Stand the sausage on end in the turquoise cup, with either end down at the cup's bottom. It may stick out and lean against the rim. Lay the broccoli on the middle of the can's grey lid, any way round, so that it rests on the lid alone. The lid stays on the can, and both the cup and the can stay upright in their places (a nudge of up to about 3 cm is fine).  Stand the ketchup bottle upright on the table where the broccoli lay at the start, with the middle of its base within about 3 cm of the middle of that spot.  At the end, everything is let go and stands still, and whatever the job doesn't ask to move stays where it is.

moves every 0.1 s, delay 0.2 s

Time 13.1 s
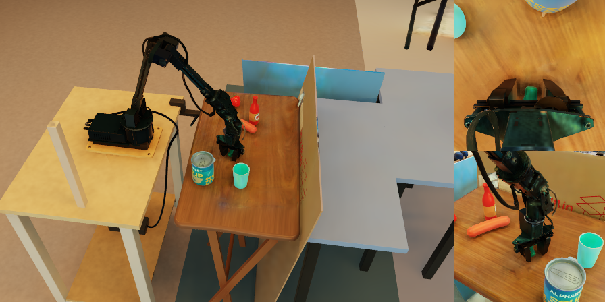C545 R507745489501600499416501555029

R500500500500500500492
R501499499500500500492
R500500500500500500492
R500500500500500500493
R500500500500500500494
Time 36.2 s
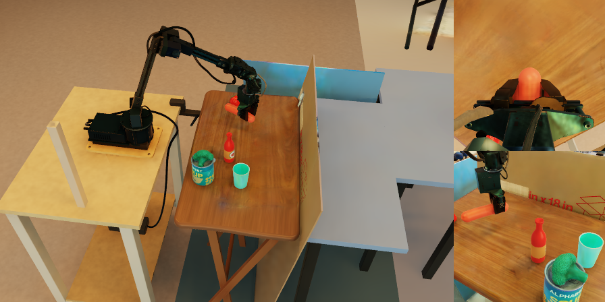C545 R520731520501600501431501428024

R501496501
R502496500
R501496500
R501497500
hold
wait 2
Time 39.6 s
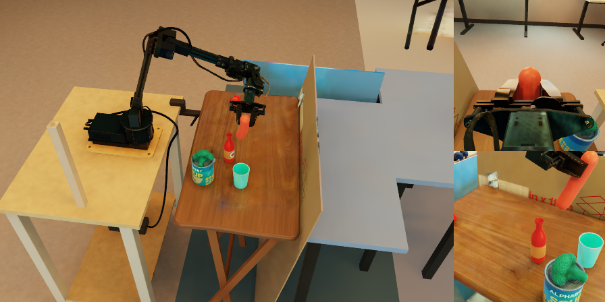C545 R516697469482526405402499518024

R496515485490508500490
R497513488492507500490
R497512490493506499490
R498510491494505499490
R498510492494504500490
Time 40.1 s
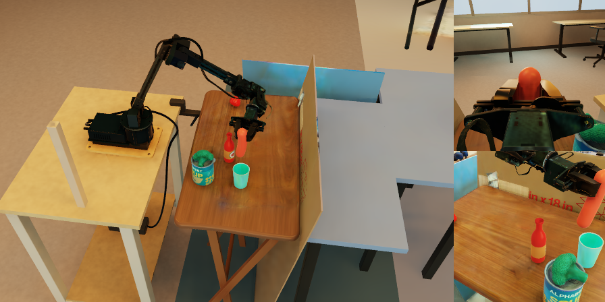C545 R514702463471512405405505529024

R499508493494504500490
R499509494494505499490
R499509494493505498490
R499508495495503500490
R499506496
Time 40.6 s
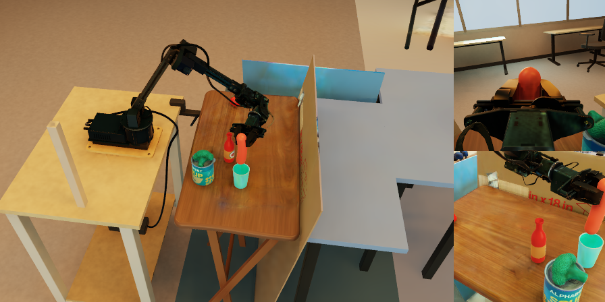C545 R514705461465503406407511535024

R499503497
R499502497
R499502497
R499502497
R499501498
hold
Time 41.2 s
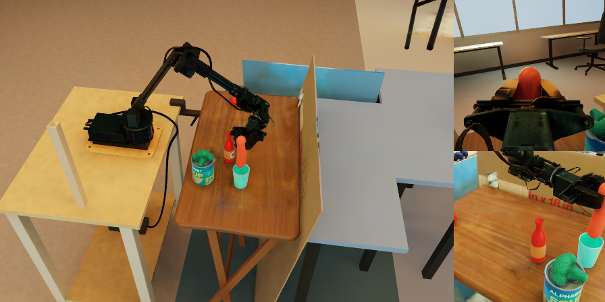C545 R514706460463500407408512537024

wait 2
R501509501
R502519502
R501526501
R501526501
R502523501
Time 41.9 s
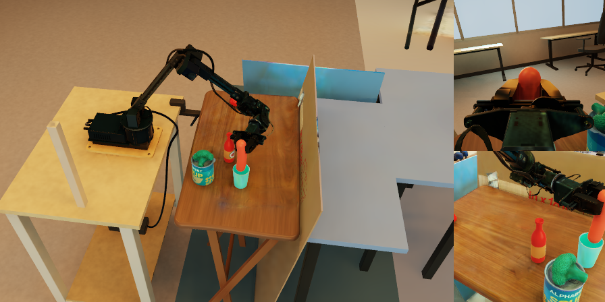C545 R514712460463498407408513537024

R501517502
R501514502
R501512501
R501512501
R501511501
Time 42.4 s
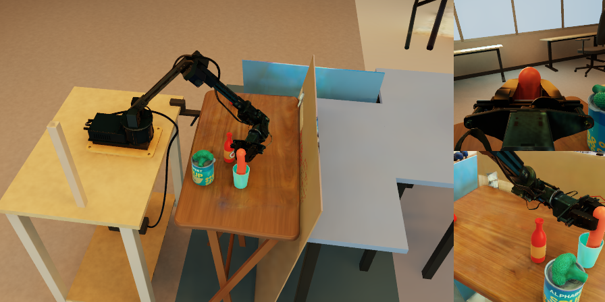C545 R514719460462497407408512537024

R501510501
R501510501
R501509501
R500508501
R501505501502500500528
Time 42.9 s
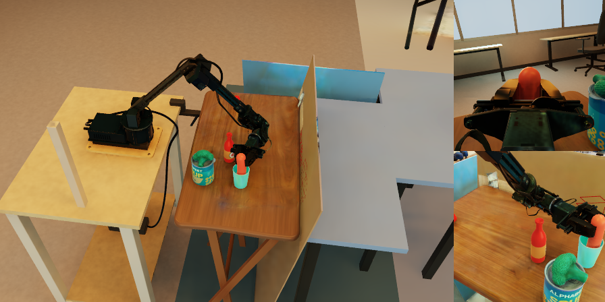C545 R514723460462497407408512537024

R501502501502499499528
R501502501502499499522
R501502501
hold
hold
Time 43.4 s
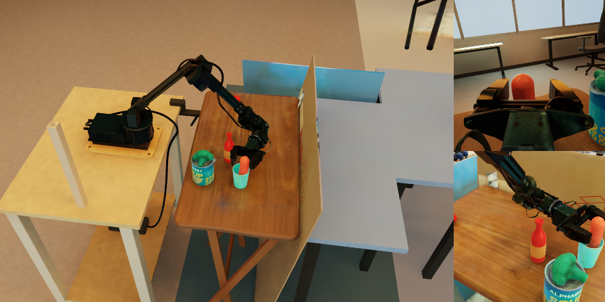C545 R514724460463498407408512537050

hold
hold
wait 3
R502498506
R505496512
R508494518
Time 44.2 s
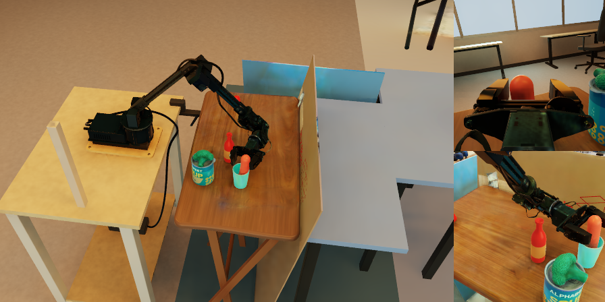C545 R514725460462499407408512537050

R509494521
R508494521
R507496517
R505497513
R504498511
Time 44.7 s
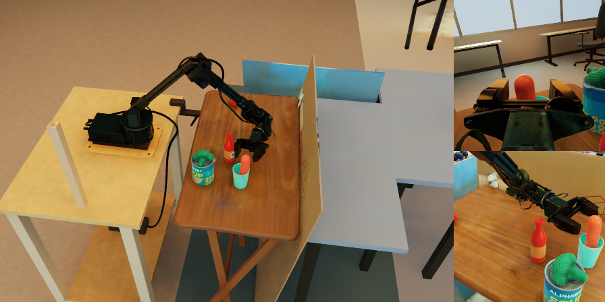C545 R518722467462500407408514537050

R503499510
R503499509
R503499509
R503499510
R502500508
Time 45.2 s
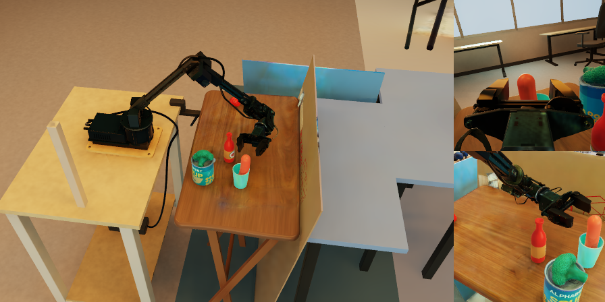C545 R519721470462500407408514537050

R501500505
R500500504
R499500502
R500500502
hold
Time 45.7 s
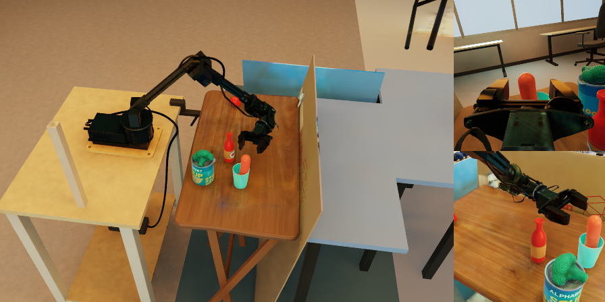C545 R520721472462500407408514537050

hold
hold
hold
hold
hold
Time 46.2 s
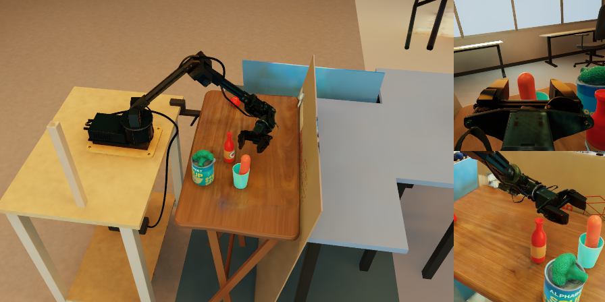C545 R520721473462499407408513537050

hold
hold
hold
hold
hold
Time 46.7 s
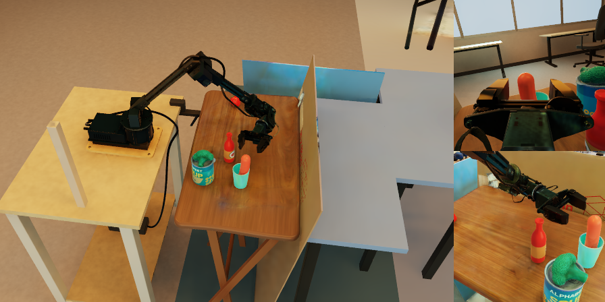C545 R520721473462499407408513537050

hold
hold
hold
hold
hold
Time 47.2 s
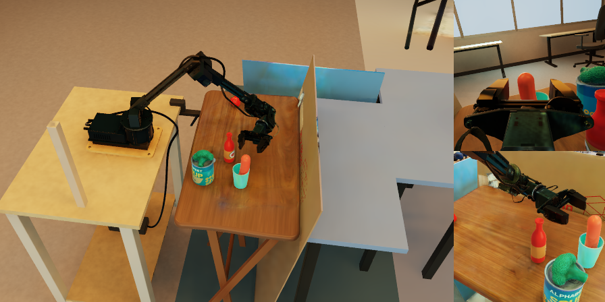C545 R520721473462499407408513537050

done
